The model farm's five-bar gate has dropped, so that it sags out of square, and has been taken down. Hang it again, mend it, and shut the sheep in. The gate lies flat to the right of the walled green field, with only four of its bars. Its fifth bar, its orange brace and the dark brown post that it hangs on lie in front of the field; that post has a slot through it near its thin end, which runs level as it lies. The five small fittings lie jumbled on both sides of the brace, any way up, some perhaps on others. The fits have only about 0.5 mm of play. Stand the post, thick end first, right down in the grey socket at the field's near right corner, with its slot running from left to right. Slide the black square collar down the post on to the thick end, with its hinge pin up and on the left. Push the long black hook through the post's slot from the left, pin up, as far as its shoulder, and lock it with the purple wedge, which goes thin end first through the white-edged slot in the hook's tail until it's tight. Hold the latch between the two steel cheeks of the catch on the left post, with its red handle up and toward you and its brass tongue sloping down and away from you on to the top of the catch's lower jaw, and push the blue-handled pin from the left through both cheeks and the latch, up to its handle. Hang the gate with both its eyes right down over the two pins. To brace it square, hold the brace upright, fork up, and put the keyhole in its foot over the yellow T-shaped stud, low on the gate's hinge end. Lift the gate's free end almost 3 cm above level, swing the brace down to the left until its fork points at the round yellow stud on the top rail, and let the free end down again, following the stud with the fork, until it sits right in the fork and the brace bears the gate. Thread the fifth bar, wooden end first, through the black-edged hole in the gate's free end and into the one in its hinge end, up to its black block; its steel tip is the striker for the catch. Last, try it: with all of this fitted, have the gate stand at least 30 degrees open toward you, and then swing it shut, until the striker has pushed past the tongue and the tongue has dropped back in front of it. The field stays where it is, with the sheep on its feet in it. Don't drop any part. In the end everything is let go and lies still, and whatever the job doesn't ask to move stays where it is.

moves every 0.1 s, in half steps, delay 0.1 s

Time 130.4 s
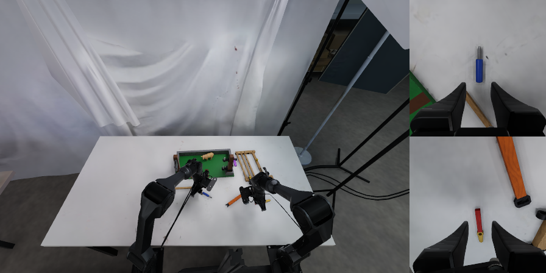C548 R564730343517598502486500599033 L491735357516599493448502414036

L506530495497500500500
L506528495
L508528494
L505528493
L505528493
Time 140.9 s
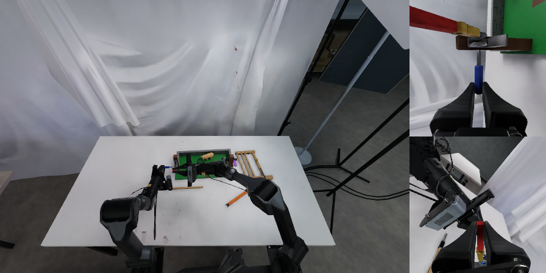C548 R455690365401516506494438579009 L436707381513525596501597475011

R494470500504500505491
R496468501505500506491
R494468500505500506491
R494468500505500506491
R497472500504500505491
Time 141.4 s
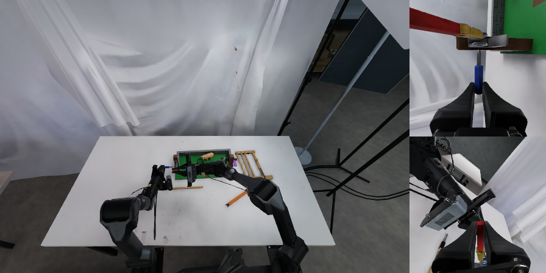C548 R454689365401516505494438578009 L436707381513525596501597475011

R497478500
R499482498
R497486497
R499490498
R500496500
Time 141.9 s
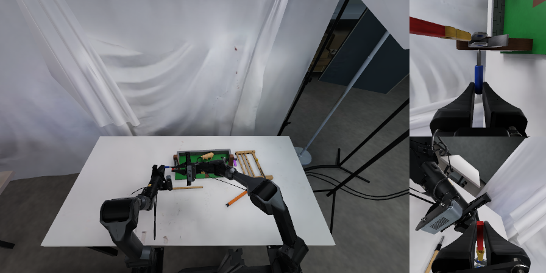C548 R454687365401514505495437577009 L436707381513525596501597475011

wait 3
R501506504
R502512506498502501491
R501512504
R500514506
R500520506
R501524507
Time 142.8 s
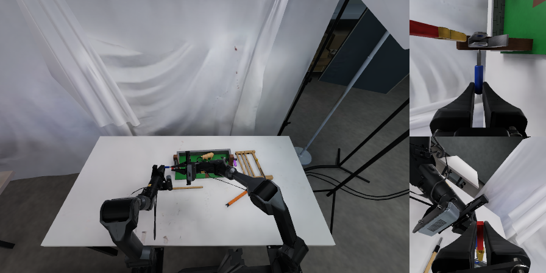C548 R454686365401513506496437577009 L436707381513525596501597475011

R499524508
R499524511
R499522511
R501518510
R501516507
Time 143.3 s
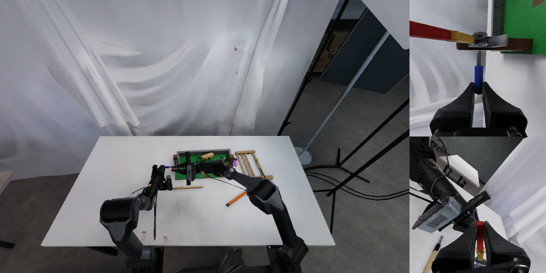C548 R454688366401513506496437578009 L436707381513525596501597475011

R502514506
R502514506
R502514506
R501514504
R501512504
R500510503
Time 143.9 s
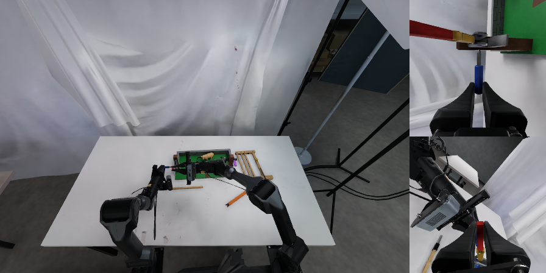C548 R454688367401513506496437577009 L436707381513525596501597475011

R500510500
R499510498
R499508498
R499508498
R499508498
R499506498
R500506500
R500506500
R500506500
R500506500
R500504500
hold
R502486499
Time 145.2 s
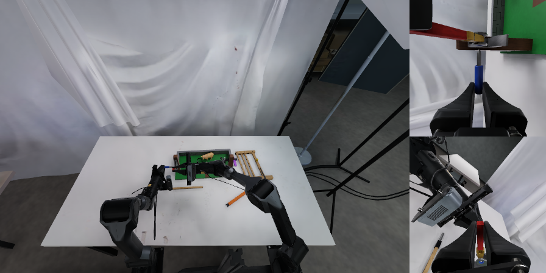C548 R454692368401514506496438579009 L436707381513525596501597475011

R502484499
R503486500
R503488500
R500490500
R500494500
R500506506
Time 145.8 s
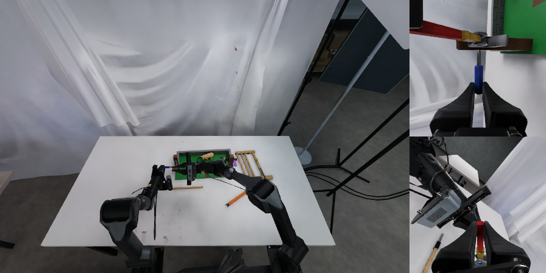C548 R454690368401513506496438578009 L436707381513525596501597475011

R500514513
R499514514
R497518515
R499520517
R499520517
R499518514
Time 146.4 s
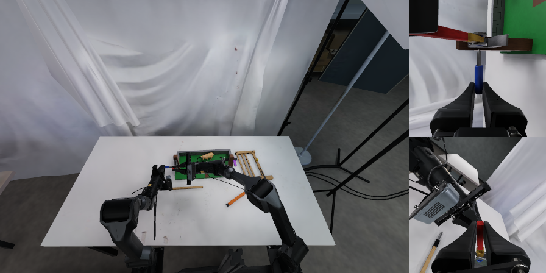C548 R454693370401514507497438578009 L436707381513525596501597475011

R499516511
R499514511
R499510508
R500508506
R500506506
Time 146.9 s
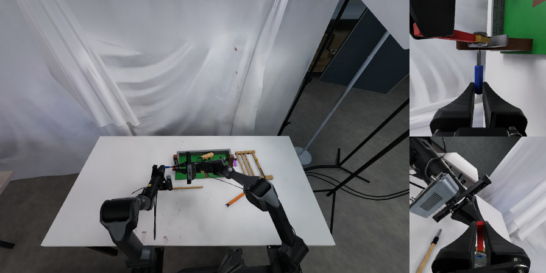C548 R454695371401514507497438578009 L436707381513525596501597475011

R500506503
R500506503
R500506503
R500504503
hold
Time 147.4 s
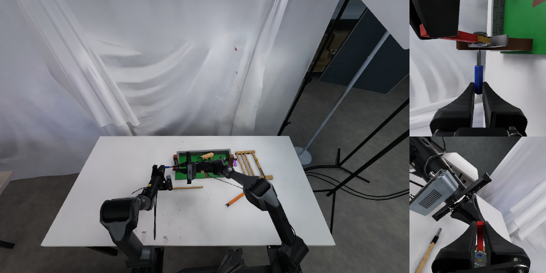C548 R454695372401514506497438578009 L436707381513525596501597475011

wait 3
L504502499
L509502498
L509502498
L512502498
L510502499500498500490
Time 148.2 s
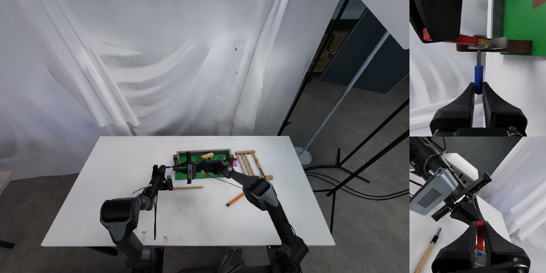C548 R454696372401513506496438578009 L437707381514525596501597475011

L510502499
L510502499
L511502501
L510502499
L508500501
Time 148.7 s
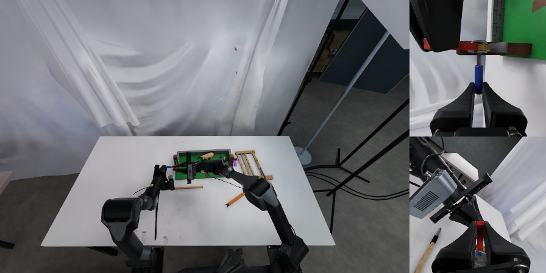C548 R454696372401513506496438578009 L439707381512525596501597475011

L508500501
L508500501
L508500501
L508500501
L508500501
L508500501
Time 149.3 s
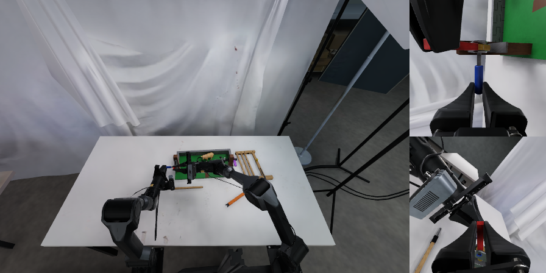C548 R454696372401513506496438578009 L439707381512525596502597475011

L514500501502506499490
L519502505500508497490
L519500505500508497490
L522500505502506499490
L522500505
R500496500 L522500505
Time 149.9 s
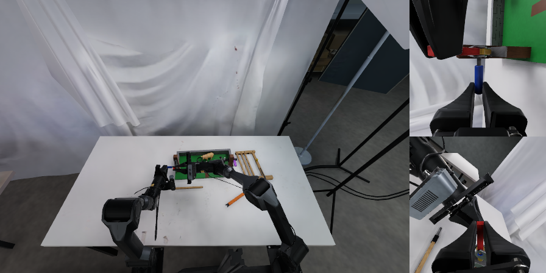C548 R454696372401514506496438578009 L441707381514525596502597474011

L517500504
L510500502
L507500502
L504500502
L504500502
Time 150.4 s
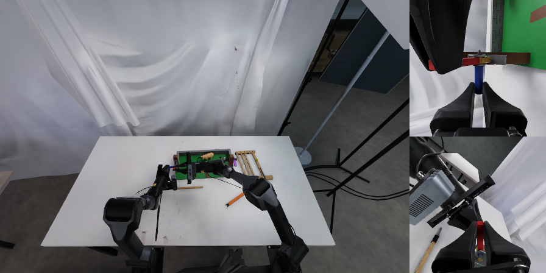C548 R454696372401514506496438578009 L443707381515525596502597474011

L505500503
L504500502
L504500502
L504500502
R500500500500500500514 L501500502
R499500498500500500512 L500500500
R499500498500500500509 L500500500500500500514
L500500500500500500512
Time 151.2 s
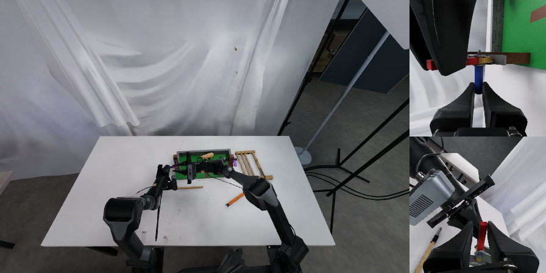C548 R454696372401514506496437578020 L443707381515525596502597474012

L500500500500500500509
hold
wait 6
R528498500 L494496474
R556496498 L489490447
R562484508496508498509 L473474434500494500500
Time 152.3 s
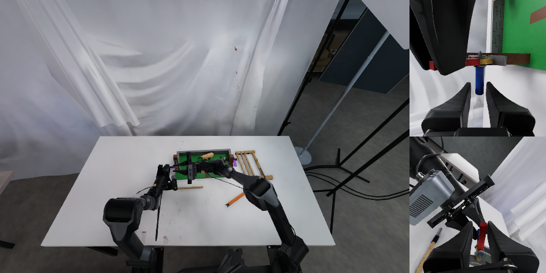C548 R455695371401514505496438578020 L443706380515525596501597475022

R557474525492516496509 L457462437501486502500
R539476525492516496500 L463470456501486502500
R529466538486526496513 L442466452499476498500
R525458552482536494513 L418454443497466497500
R532450562476544497511 L410460455489460491500
